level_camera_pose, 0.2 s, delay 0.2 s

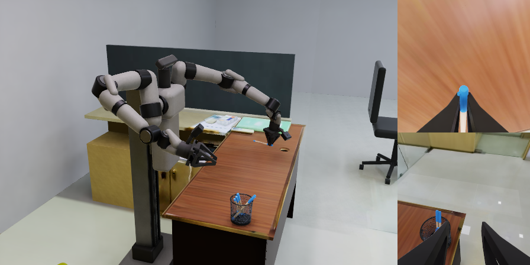R 53 558 1237, 94 32 -11, -12 0 -99, 35. L 395 772 1936, -12 99 11, -77 -2 -63, 7. Base. Camera 857, 0 34 94, 100 0 0
R513639559594532489488500401035 L599693734488599511423498437007 B500500500

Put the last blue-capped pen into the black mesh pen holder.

L598687684499600492408496461000 B500500496
